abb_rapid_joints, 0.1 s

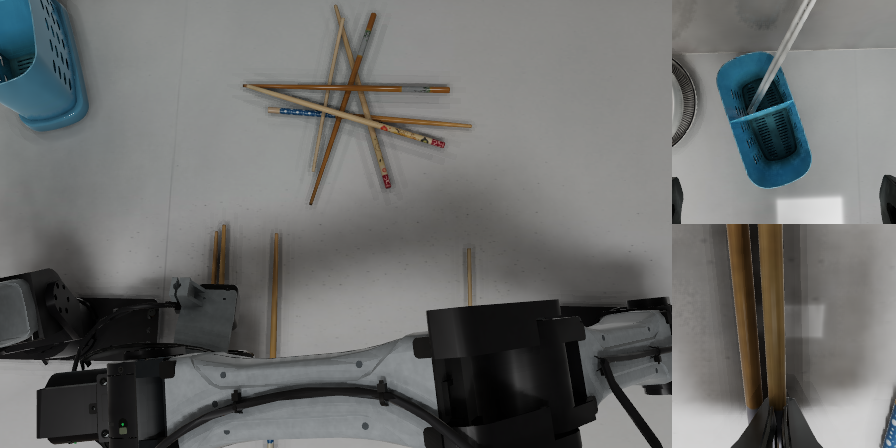R joints 97 134 111 -66 0 96, -52 140 18, 1 1 -100, 1 -100 -1, 7. L joints 12 78 98 -84 6 12, 278 352 294, 45 -2 -89, -2 -100 1, 98. Camera -2 6 712, 18 1 -98, 2 -100 -1
T_ROB_R: MoveAbsJ [96.8,134.2,110.8,-66.3,0.2,96.3], vmax, fine, tool0;
T_ROB_R: g_MoveTo 6.6;
T_ROB_L: MoveAbsJ [12.3,77.9,97.9,-84.0,6.4,12.0], vmax, fine, tool0;
T_ROB_L: g_MoveTo 98.2;

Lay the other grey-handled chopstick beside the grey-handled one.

T_ROB_R: MoveAbsJ [97.2,134.6,110.8,-66.7,-0.4,96.9], vmax, fine, tool0;
T_ROB_R: g_MoveTo 3.1;
